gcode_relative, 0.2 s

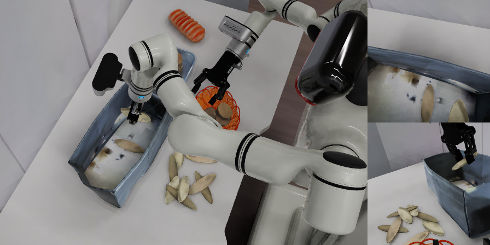R 347 -136 103, 28 86 -43, 90 -38 -19, 61. L 478 27 160, 22 -9 -97, 12 -99 12, 29. Camera 98 595 1227, 20 -47 -86, -92 -39 0

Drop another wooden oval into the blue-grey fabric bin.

T2 G91 G1 X1.6 Y0.1 Z-1.3 A0.1 B-0.3 C-0.1 S44.7
